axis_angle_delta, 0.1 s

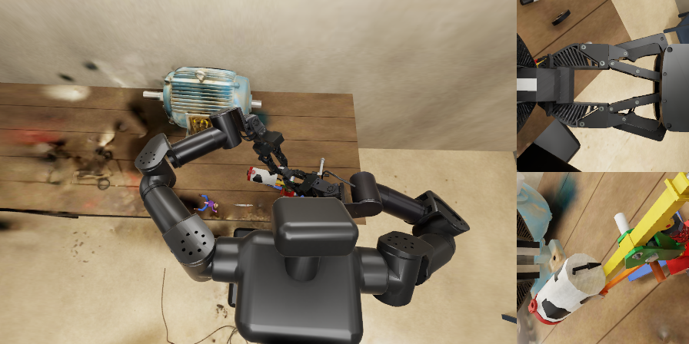R 306 -17 281, 44 55 -71, -78 63 0, 34. L 332 15 296, -45 -55 -70, -78 63 0, 28. Camera 50 92 1179, 29 2 -96, 8 -100 0

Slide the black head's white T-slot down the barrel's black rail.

right position: 0.0 0.0 0.0; gripper: 5.9
left position: 0.0 0.0 0.0; rotation: 0.02 0.53 -0.85 0.1; gripper: 0.0
